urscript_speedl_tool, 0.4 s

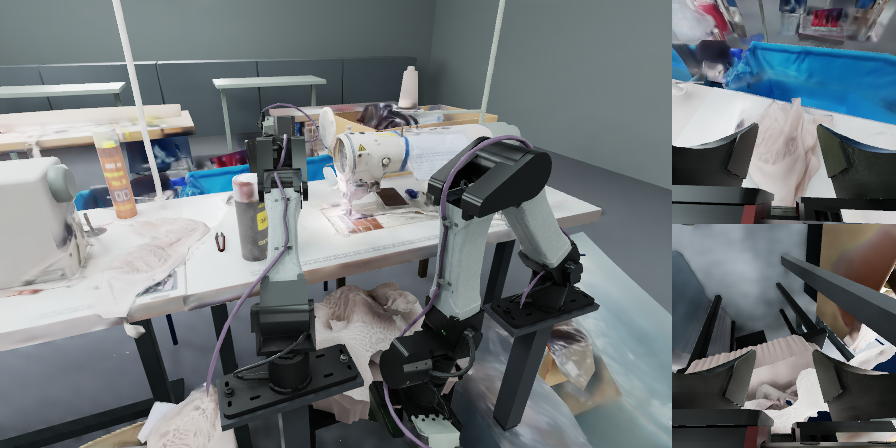R 110 642 459, -27 96 -11, -92 -29 -25, 84. L -220 369 1108, -54 25 81, 83 0 55, 86. Camera 480, 0 46 89, 100 0 0

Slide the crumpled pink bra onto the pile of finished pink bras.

speedl(in_tool([0.000, -0.002, 0.026, -0.01, -0.01, -0.01]), a=5) # right
rq_move(6) # right
speedl(in_tool([0.000, 0.000, 0.000, 0.00, 0.00, 0.00]), a=5) # left
rq_move(1) # left
